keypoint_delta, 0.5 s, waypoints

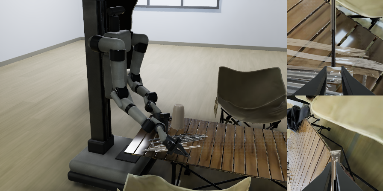R 217 803 1330, 80 48 -36, -57 78 -24, 6. L 119 810 1557, 28 72 -64, -91 0 -41, 21. Base. Camera 875, 0 34 94, 100 0 0

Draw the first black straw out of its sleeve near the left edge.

R500500500497503499503496501 L511498479519500506482499490 B500500500
